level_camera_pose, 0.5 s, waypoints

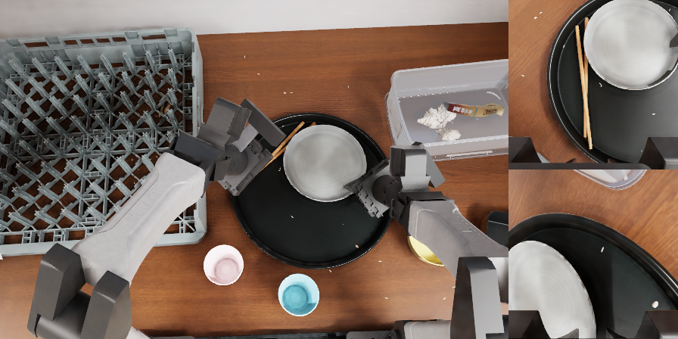R 195 872 283, -15 85 51, 57 49 -66, 29. L -46 787 288, 35 88 32, 67 0 -75, 34. Camera 902, -2 93 36, 100 2 0
R549718321485585551557549434029 L489697322535588532567500425034

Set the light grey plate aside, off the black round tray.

R550722321488585551557548433008 L490698326536587533570499428034
